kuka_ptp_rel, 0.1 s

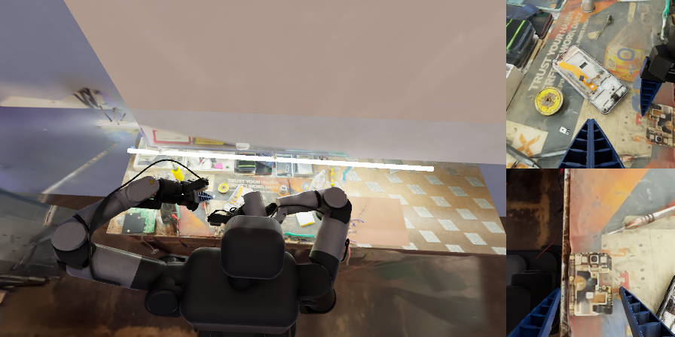R joints -86 -41 67 -128 102 -67 107, 223 91 12, -1 47 -88, 100 2 0, 63. L joints 34 117 33 -123 -24 -38 -18, 330 158 99, 20 -71 -67, -96 -27 0, 0. Camera -83 -42 1116, 48 3 -88, 5 -100 0

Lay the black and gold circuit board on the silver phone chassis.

R: PTP_REL {A1 0.09, A2 -0.06, A3 0.04, A4 -0.09, A5 0.16, A6 0.06, A7 -0.04}
R: GRIP(36.5)
